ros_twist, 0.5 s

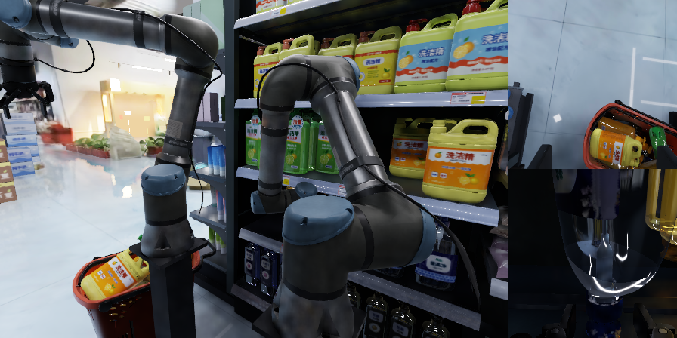R 647 -22 216, 98 -6 20, 6 100 0, 54. L -184 667 530, 7 36 -93, 99 10 12, 88. Camera -396 -396 538, 77 60 -21, 61 -79 0

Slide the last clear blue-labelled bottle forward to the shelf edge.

right_twist: {linear: {x: 0.020, y: -0.002, z: 0.001}, angular: {x: 0.00, y: 0.00, z: 0.00}}
right_gripper: {position: 0.054}
left_twist: {linear: {x: 0.000, y: 0.000, z: 0.000}, angular: {x: 0.00, y: 0.00, z: 0.00}}
left_gripper: {position: 0.088}
